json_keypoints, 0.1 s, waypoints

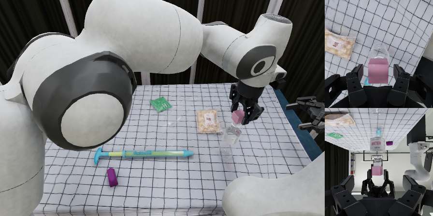R 389 -489 242, 0 97 -25, -100 0 0, 85. L 394 -301 249, 0 0 -100, -94 -33 0, 55. Camera -89 -33 759, 71 0 -70, -1 -100 -1
{"right": {"points": [388.4, -604.8, 272.7, 441.0, -488.9, 242.2, 336.3, -488.6, 242.3]}, "left": {"points": [393.8, -301.2, 368.7, 359.0, -313.6, 248.6, 429.5, -288.6, 248.8]}}

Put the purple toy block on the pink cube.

{"right": {"points": [388.6, -605.2, 272.3, 441.0, -489.1, 242.0, 336.0, -489.3, 241.7]}, "left": {"points": [388.1, -279.5, 418.5, 351.0, -293.1, 298.3, 425.8, -265.6, 298.6]}}
